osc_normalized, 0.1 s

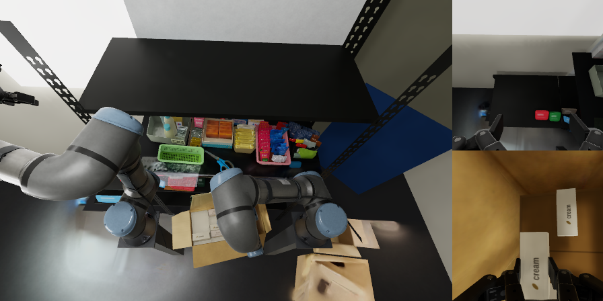R 118 -57 -292, 28 -21 -94, -96 -16 -25, 39. L 377 765 414, 48 0 -88, 0 -100 0, 88. Camera -174 17 1015, 51 -2 -86, 0 -100 2

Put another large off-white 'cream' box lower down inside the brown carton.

[0.003, -0.014, -0.031, 0.000, 0.000, 0.000, 1.00, 0.000, 0.000, 0.000, 0.000, 0.000, 0.000, -1.00]
